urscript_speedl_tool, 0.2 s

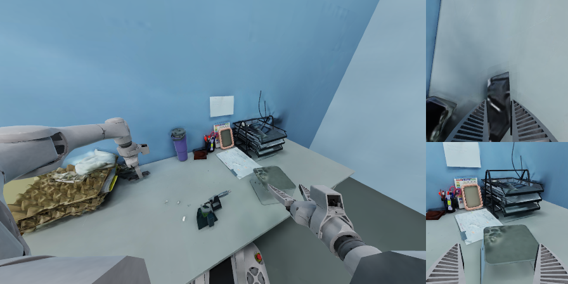R 295 415 334, 2 36 93, 100 -1 -2, 119. L -476 561 558, -7 99 10, 62 12 -78, 36. Base. Camera 603, 0 50 86, 100 1 0

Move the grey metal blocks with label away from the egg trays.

speedl(in_tool([0.000, 0.000, 0.000, 0.00, 0.00, 0.00]), a=5) # right
rq_move(2) # right
speedl(in_tool([0.011, 0.017, -0.007, 0.01, 0.01, 0.00]), a=5) # left
rq_move(201) # left
set_base([0.000, 0.000, 0.00])
